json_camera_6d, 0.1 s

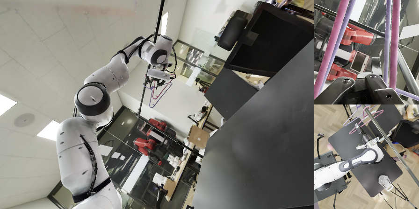R -25 -128 909, -22 65 73, -97 -24 -8, 38. Camera 378, -85 -49 19
{"arm": {"position": [-0.025, -0.128, 0.909], "rotation": [-0.121, 0.721, -0.683, -0.969, -0.236, -0.077], "gripper": 0.038}}

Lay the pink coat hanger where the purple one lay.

{"arm": {"position": [-0.025, -0.130, 0.907], "rotation": [-0.123, 0.720, -0.683, -0.968, -0.239, -0.077], "gripper": 0.038}}
